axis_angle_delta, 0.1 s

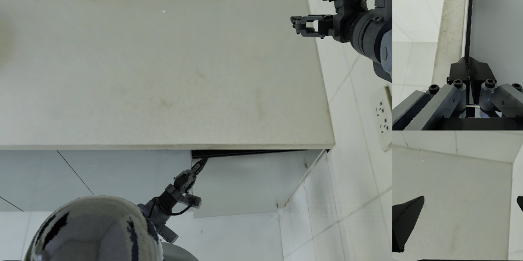R 538 -332 775, 78 23 -58, 26 -96 -2, 98. L 393 -122 348, 74 -66 14, 10 -9 -99, 6. Camera -17 -101 1327, 46 1 -89, 2 -100 0

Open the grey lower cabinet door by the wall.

left position: -1.5 -0.4 0.0; rotation: -0.01 0.02 -1.00 2.0; gripper: 0.0
